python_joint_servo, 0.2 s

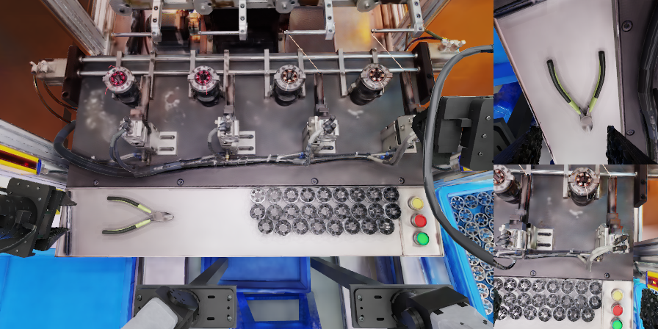R joints 16 77 100 -84 7 13, 275 -163 319, 48 2 -87, 2 -100 -1, 94. L joints 49 87 75 -78 5 -29, 176 407 153, 5 -7 -100, 98 -21 7, 44. Camera 151 86 636, 23 1 -97, 0 -100 -2
right.servo_j([0.275, 1.350, 1.743, -1.465, 0.118, 0.223])
right.gripper.move(0.094)
left.servo_j([0.860, 1.517, 1.305, -1.369, 0.086, -0.505])
left.gripper.move(0.044)

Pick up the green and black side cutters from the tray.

left.servo_j([0.925, 1.575, 1.217, -1.302, 0.079, -0.608])
